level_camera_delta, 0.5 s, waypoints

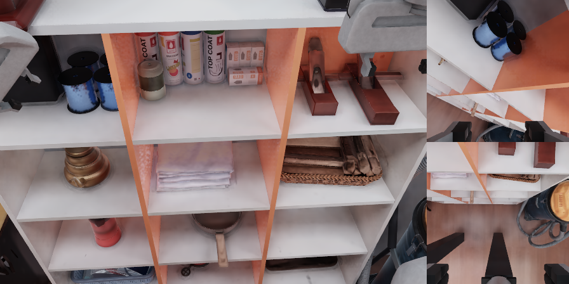R 281 287 485, 0 100 1, 100 -1 7, 78. L -344 369 540, 41 73 54, 65 -65 39, 45. Camera 907, 0 67 74, 100 1 0

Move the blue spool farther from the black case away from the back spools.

L499555553521474469490
